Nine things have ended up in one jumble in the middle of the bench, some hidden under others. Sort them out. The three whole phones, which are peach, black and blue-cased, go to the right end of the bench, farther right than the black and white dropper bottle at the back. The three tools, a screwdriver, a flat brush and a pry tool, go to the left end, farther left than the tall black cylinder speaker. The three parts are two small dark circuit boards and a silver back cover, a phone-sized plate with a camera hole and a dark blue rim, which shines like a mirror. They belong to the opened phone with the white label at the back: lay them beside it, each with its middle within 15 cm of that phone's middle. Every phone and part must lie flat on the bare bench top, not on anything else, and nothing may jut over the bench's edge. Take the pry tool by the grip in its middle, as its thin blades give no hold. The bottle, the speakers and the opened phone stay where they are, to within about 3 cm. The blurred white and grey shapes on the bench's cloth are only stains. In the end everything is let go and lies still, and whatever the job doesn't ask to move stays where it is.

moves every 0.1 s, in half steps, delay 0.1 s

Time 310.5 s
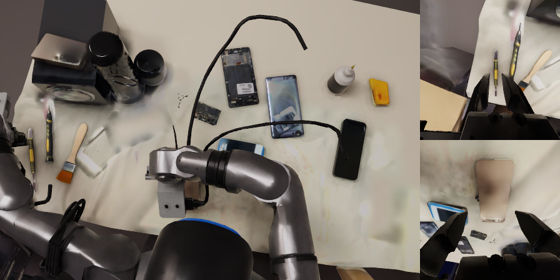C579 R482730273511599502401511500081e521671262 L396731290500599512599499511021e422669257

R491496496 L491498494
R491496498 L491498494
R491496498 L491498494
R491496498 L491498494
R491514504500498510500 L491498494
R490530512499498516500 L491498494
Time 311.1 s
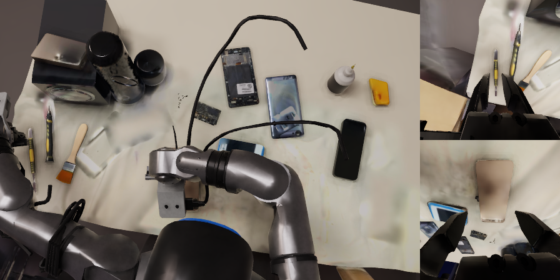C579 R482730273510599501401510500081e521671262 L396730290500599513599499511021e422669257

R493550518501496516500 L491498494
R498560523506496511500 L491498494
R500552518507496505500 L491498494
R500538512506496501500 L493498495
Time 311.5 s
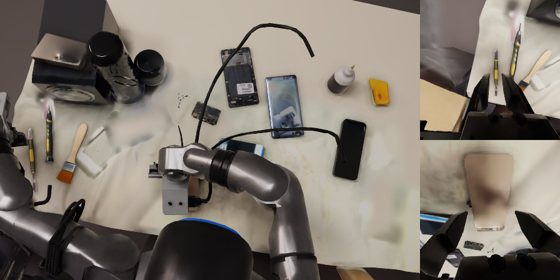C579 R481738274501600498400501500081e522675261 L395730290500599512599499511021e422669257

R498518509506494501500 L495498497
R500508508506496499500 L495500497
R497502507506496499500 L495500497
R499502504504496499500 L495500497
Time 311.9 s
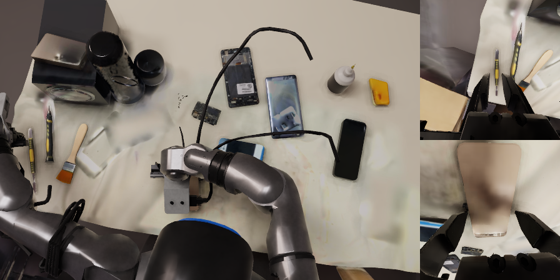C579 R481742274501600499400501500081e521677260 L395730290499599512599499511021e422669256

R499500504504496499460 L497500496
R499500504504496499460 L497500496
R497500505504496501460 L497500496
R497500505504496499460
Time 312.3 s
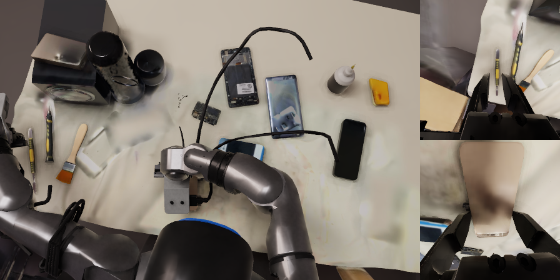C579 R481742274501600499400501500067e520677260 L395730290499599512599500511021e422669256

R497500505504496499460 L498498498
R497500505504496499460
R497490505 L498498498
R497480505
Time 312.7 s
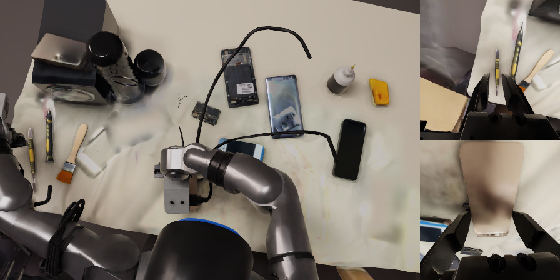C579 R481742274501600499400501499067e520677260 L395730290499599512599499511021e422669256

R497458505
R494442501
R493442497
R488448492
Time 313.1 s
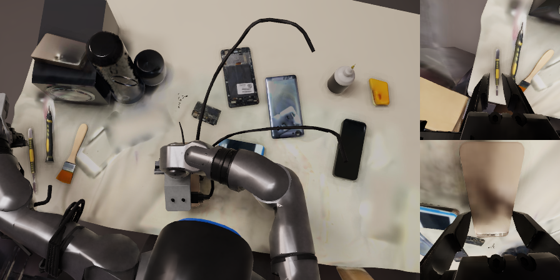C579 R482735276503600502400503498067e522674262 L395730290499599512599500511021e422669256

R491468494
R491482496
R491492496
R491494498
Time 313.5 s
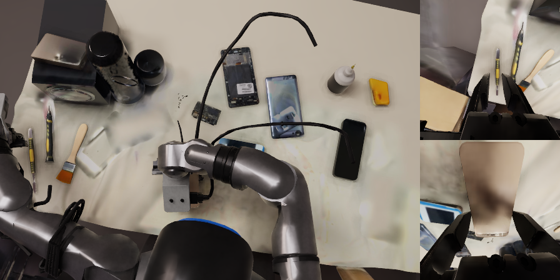C579 R482731275503600501400503498067e523671262 L395730290499599512599500512021e422669256

R492494500
R491494498
R491494498
R491494498
R491494498
R491494498
R494494499
R496496499
hold
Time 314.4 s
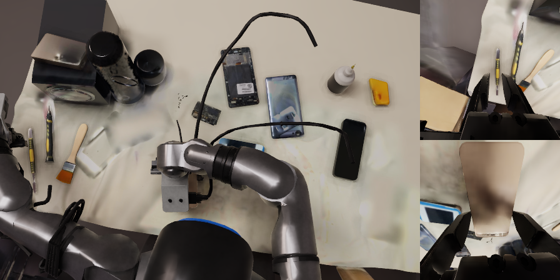C579 R481730275502600501400502498067e524671262 L395730290499599512599500512021e422669256

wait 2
R518500496500508502490
R538500494500518502490
R577500487500534502490
R602500481500546502490
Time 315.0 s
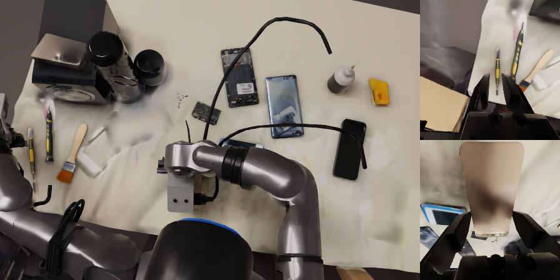C579 R486730275501600501400501506067e530671262 L395730290499599512599500512021e422669256

R624498479502556500490
R621500472500554502490
R623498471502556502490
R625498475503556504490
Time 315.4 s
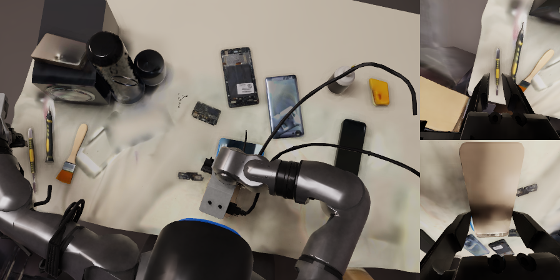C579 R509730271501600499409502541067e550670256 L395730290499599512599500512021e422669256

R623496471505556503490
R618498468503554504490
R616498460501554504490
R616498456499556504490
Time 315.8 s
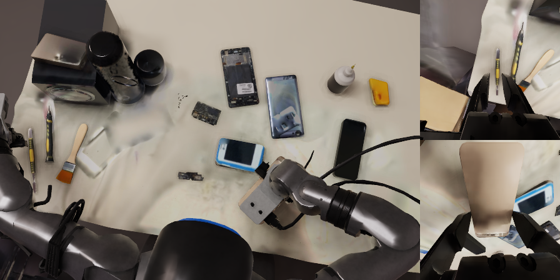C579 R534730266501600500431500572067e567666240 L395730290499599512599500512021e422669256

R614500450499556504490e534468393 L516500497499510496531
R614500448499556506490e519466402 L533500493497518495531
R616500448499556504490 L571504488496538489518
R621494453503558504490 L601504486496554482500
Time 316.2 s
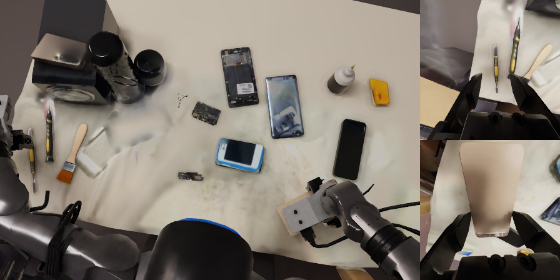C579 R556729257499600499461501592067e573659222 L397730288501599510600499505050e421667254

R614500446499556504490 L629506484497566476500
R612504441497556505490 L638504484501570473500
R598526448496548503490 L637502482503570475500
R586546452498542500490 L639502482505570474500
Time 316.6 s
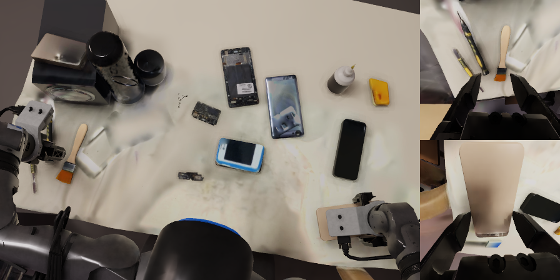C579 R575729249497600500493500600067e573654214 L416730284516599505594487469051e419661249

R554558467498526500490 L637502481508570480500
R532560477498514498490 L634500479513570483500
R515550485498506498490 L635496481518570486500
R515542483495504497490 L635496483518570488500
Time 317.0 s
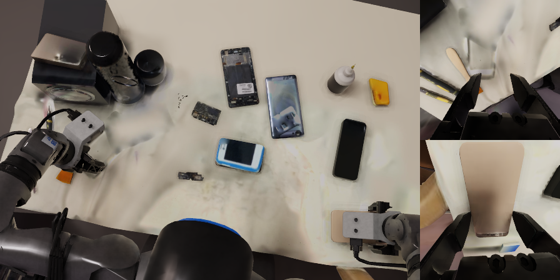C579 R582739246494600501507499600067e574659216 L439731280528596500572479434051e419660248

R518524480495502495490 L637496481519572492500
R516512480495502495490 L631498480520570498500
R514504479495500495514 L628496478523570502500
R514504479495500495513 L624496477524568505500e552588575
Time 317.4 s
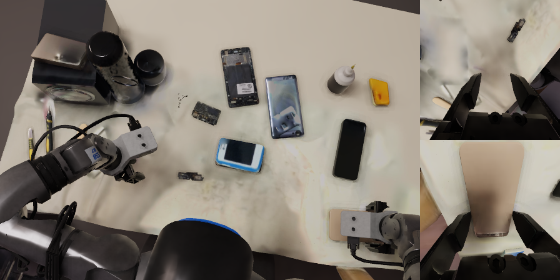C579 R582742246494600502508499600067e574662217 L463731276532595496538484409051e422666254

R512504479495500495511 L608498480522560506500e566582574
R512504479495500495500 L593498487522552506500
R514492479495500495500 L558510503520534506500
R514478479495500495500 L540528496511524504500
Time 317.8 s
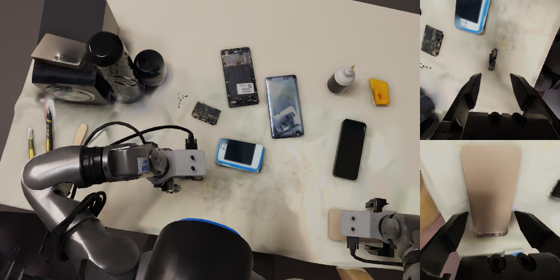C579 R582742246494600502508498600079e574661217 L483731272529596495502494400051e432679266

R514452479495500495500 L518524500506512501500
R508436480493500497500 L515510503504506497500
R503442483 L511498502
R499456486 L511496502
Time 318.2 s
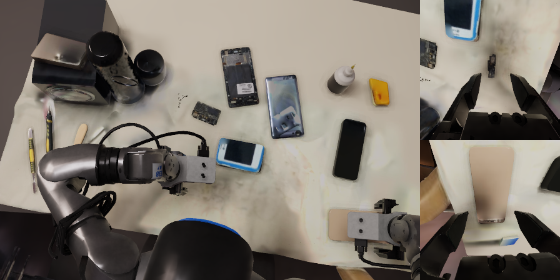C579 R584733246497600502508499600079e573656214 L485735272526596496495497400051e436681269

R503478485 L513494502e503490505
R505492485 L513494502e503490505
R505502485 L512496500
R507502486 L511498496
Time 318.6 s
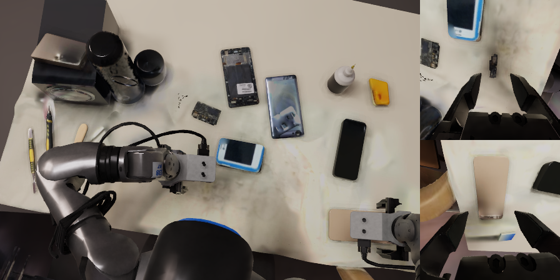C579 R583729246496600501507499600079e573653212 L485735272526596496495498400051e436680269

R507502486 L510494500
R507502486 L510494500
R509502486 L512494500
R509502486 L512494500
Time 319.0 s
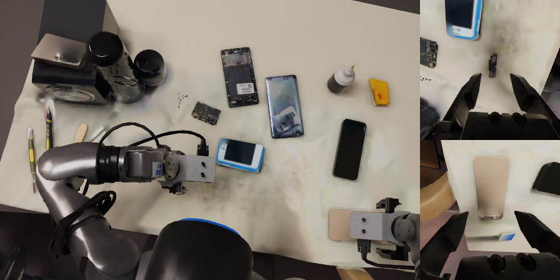C579 R583729246496600501507499600079e573653212 L485735272526597496496497400051e436680269

R509502486 L512494500
R507502486 L512494500
R507502486 L512494500
R507502486 L512494500
R505502487 L512494500
R505502487 L512494500
R505502487 L512494500
R506502489 L512494500
R506502489 L512494500
R508502488 L512494500
R508502488 L512494500
R508502488 L512494500
R506502489 L512494500
R506502489 L512494500
R504502489 L512494500
R504502491 L512494500
R504502491 L510494500
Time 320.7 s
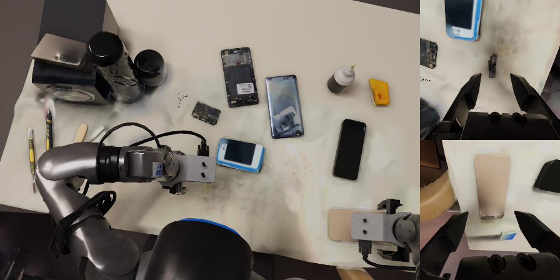C579 R584729245496600500507500600079e572653212 L485735272526596496495497400051e436680269

R504502491 L508494500
R502502491 L506496499
R502502491 L504498499
R503502493
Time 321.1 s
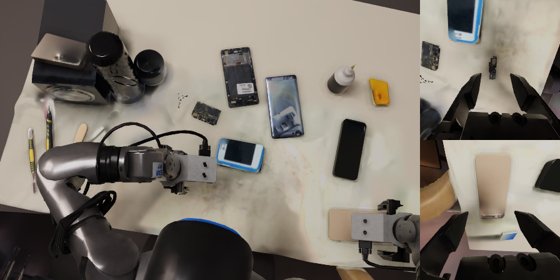C579 R584729245496600500508500600079e572653212 L486734272528596496495498400051e436680269

R503502493
R503502493
R503502493
R503500495
R503500495
R503500495 L500502500500500500478
R503500495 L502506502502500500478
R503500495 L502508502502502500487
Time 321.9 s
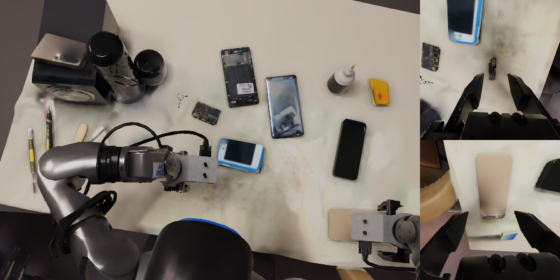C579 R584729244496600500508501600079e572653212 L486734272528596496494498400037e436680269

R503500495 L502510502
R503500495 L500510502
R501502496 L500510502
L500510502
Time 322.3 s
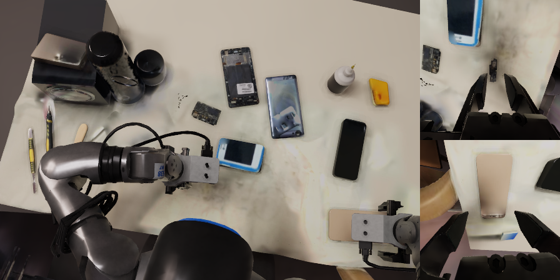C579 R584729244496600500508501600079e572653212 L487735272528596497493499400030e437681270

L500512502500500500500
L502512502
L502512502502502500500
L500512500
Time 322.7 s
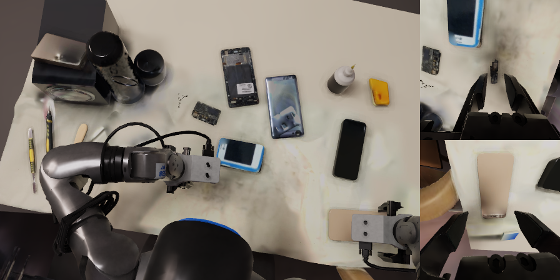C579 R584729244496600499508501600079e572653212 L488736273529596497493499400030e437681270

L498510500
L498510498
L498512500
L498512498
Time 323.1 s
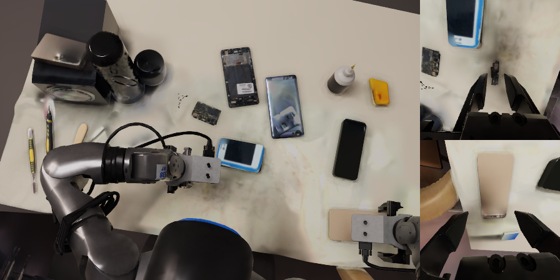C579 R584729244496600499508501600079e572653212 L488737273529596498492500400030e438682270

L498512498
L498512498
L498514498
L498514498
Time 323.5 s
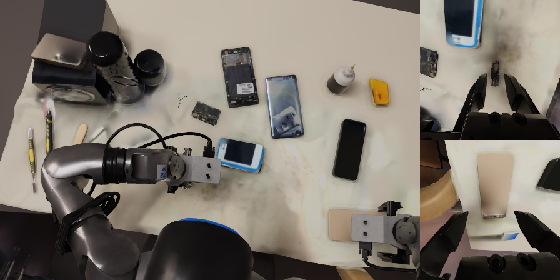C579 R584729244496600499508501600079e572653212 L488739273529596498492500400030e438682270

L498512498
L498512498
L498512498
L498512498
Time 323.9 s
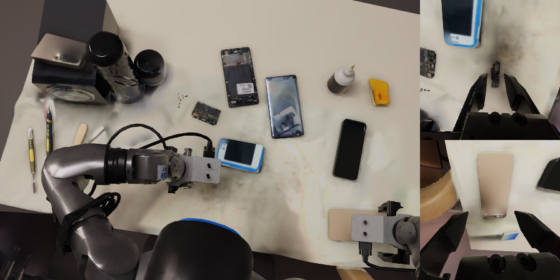C579 R584729244496600499508501600079e572653212 L488740273529596498492500400030e438683269

L498512498
L498512498
L498512498
L498512498
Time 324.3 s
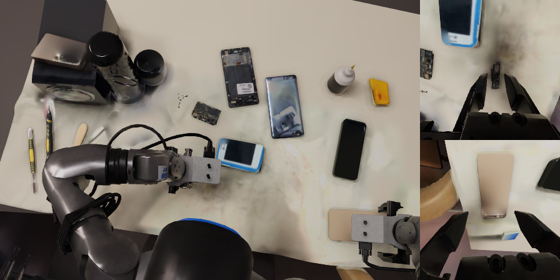C579 R584729244496600499508501600079e572653212 L488741273529596498492500400030e438683269

L497512496
L497512496
L498512498
L498510498
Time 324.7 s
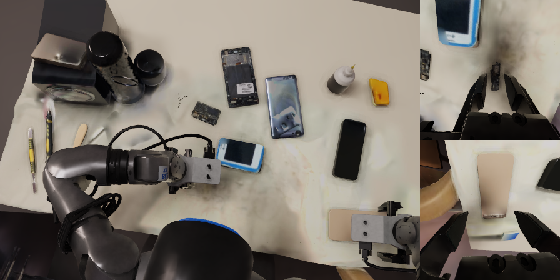C579 R584729244496600499508501600079e572653212 L488742273529596498492500400030e438684269

L498510498
L497512496
L497512496
L495512497
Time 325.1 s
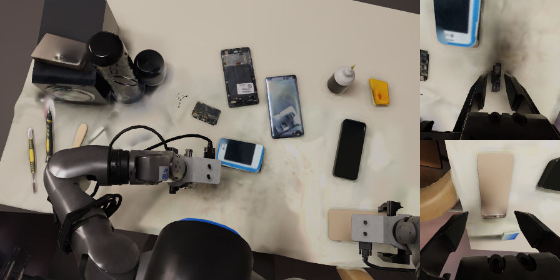C579 R584729244496600499508501600079e572653212 L488743273529596498492500400030e438684269

L495510497498500500470
L495510497498500502470
L500500500500500500483
L500500500500500500484
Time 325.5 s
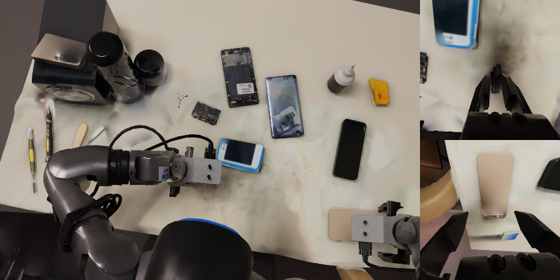C579 R584729244496600499508501600079e572653212 L489744273530595497492500400017e438684269

L500500500500500500484
hold
L498492500
L498482500
L498460500
L500444498
L499444496
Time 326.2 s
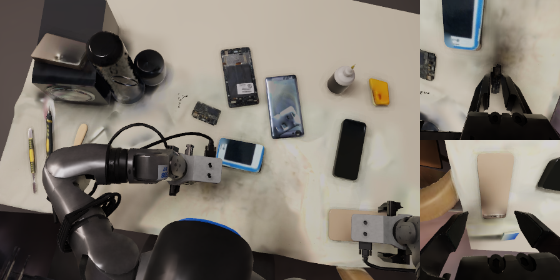C579 R584729244496600499508501600079e572653212 L489739274530595498492501400017e438683270

L497454495
L495474497
L498488498
hold
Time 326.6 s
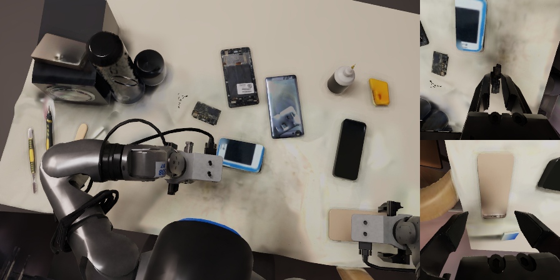C579 R584729244496600499508501600079e572653212 L489732273530595497491500400017e438679271

hold
hold
hold
L511500512501506496490
L523498524502514489490
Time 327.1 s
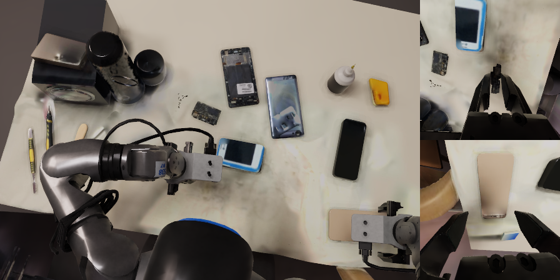C579 R584729244496600499508501600079e572653212 L489731273530595497491500400017e438679271

L550498557506526480490
L569500580509534474490
L587500599508526480490
L591500606506514491490
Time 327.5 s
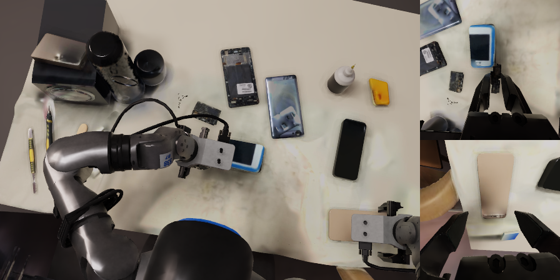C579 R584729244496600499508501600079e572653212 L500730282542591494477504403017e443677273

L583500610498484513490
L573500608494462530490
L542524585494458532490
L517550562497466523490
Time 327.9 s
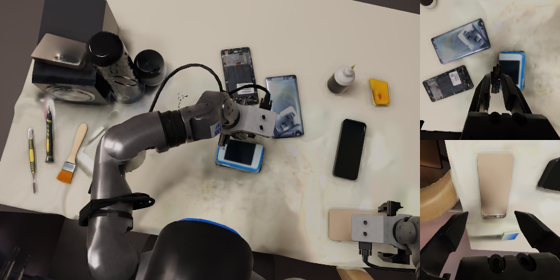C579 R584729244496600499508501600079e572653212 L519730297537592493480500402017e464677278

L488562543501480514490
L489560525504492507490
L487548517
L488540513
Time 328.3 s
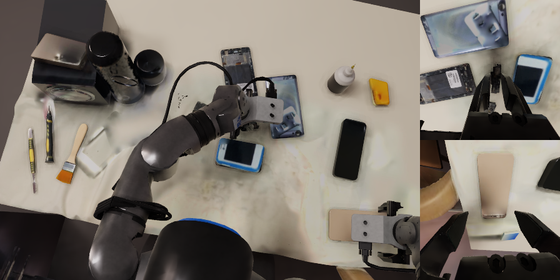C579 R584729244496600499508501600079e572653212 L520740302531595495492497400017e477680274

L490522512
L490510510
L490504510503500504514
L489504508503500504513
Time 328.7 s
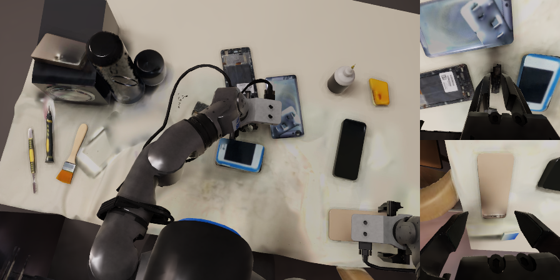C579 R584729244496600499508501600079e572653212 L520743303531595495492497400018e479682273

L489504508503500504511
L491504506
L491504506
L491504506
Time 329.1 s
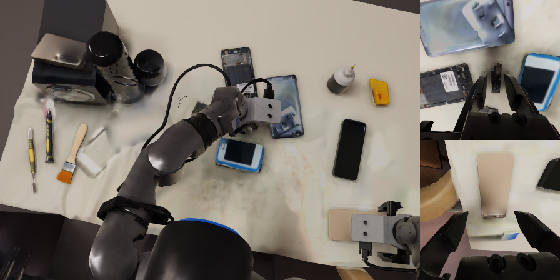C579 R584729244496600499508501600079e572653212 L519744303532595495493497400029e479682273

L489504506
R480500512 L489504506
R460500524500502502500 L489504506
R418500549 L491480504
R385502568503504505500 L491456504
R361500579502508510500 L468420492503508505500
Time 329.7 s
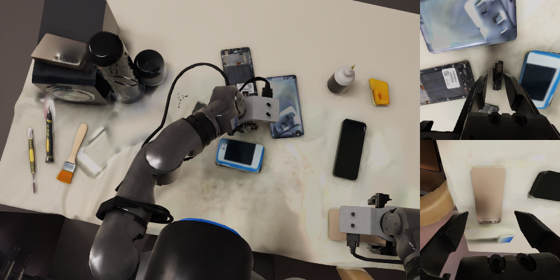C579 R576729249497600500508500600079e573655215 L518742304530595496494498400029e476681274

R359500578500510508500 L451398477504514507500e412454530
R360498575499510506500 L408426459507524513500e383466517
R364498572499510506500 L394454448511534512500
R368498572499512504500e451574612 L369482445509536514500
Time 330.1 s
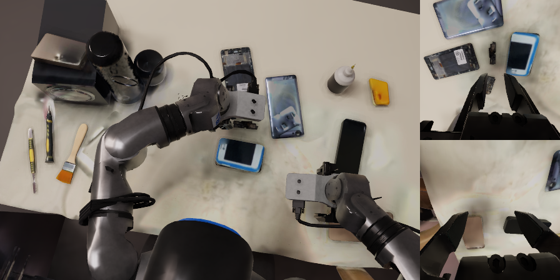C579 R551730264492600502510499599079e571663229 L505728302526597497487500401029e460674278

R368496576499512504500e429570612 L365494439507540517500
R372492583503512504500 L360502443506540517500
R388488594508512500500 L364504442505542515500
R413492575506510501500 L362506442503542516500
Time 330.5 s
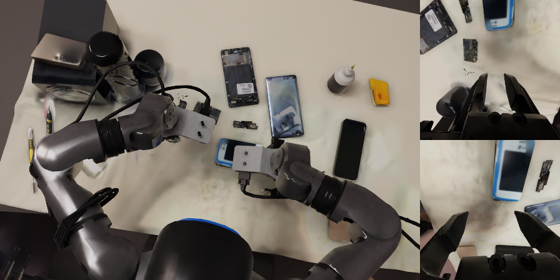C579 R525731276487599498514503599079e560675248 L478726294515599499469504405029e437668271

R434494558506508501500 L360504443503542516500
R469492537506506499500 L362506444501542516500e433468399
R485490526508502498500 L365506446499542516500
R495488517508498498500 L392502463501534514500
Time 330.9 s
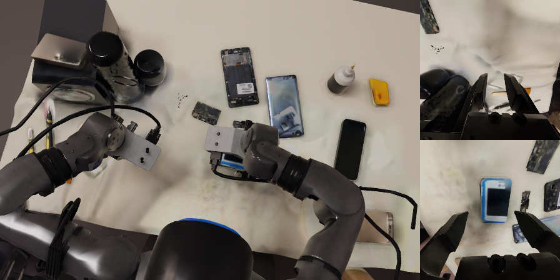C579 R515732283487599499519504598079e549677256 L451726284505600498451501413029e422661254

R491488514508496500500 L422498477504528509500
R491488514508496500500 L456506482499514506500
R490488512506496501500 L475506489496506503500
R490488512506496501500 L489506494
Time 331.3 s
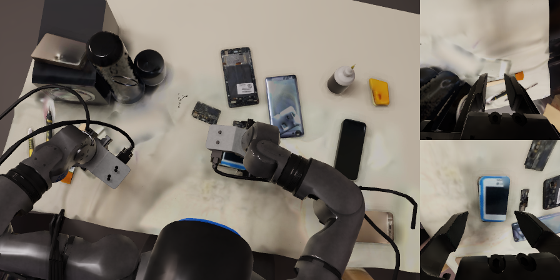C579 R515732284488599499520504598079e548677256 L440725281501600500438501421029e419657245

R490488512506496501500 L489506494
R488488513508496500500 L491506494
R488488513508496500500 L491506494
R492492510506496501500 L489506494
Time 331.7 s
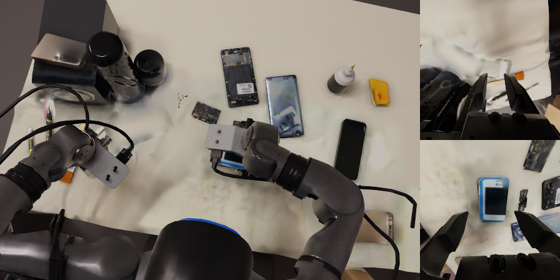C579 R515731284488599499520503598079e548677256 L440725281502600500438501422029e419657245

R494492509504496501500 L489506494
R494492509504496501500 L489506494
R494492509 L491506494
R495494507 L491506494
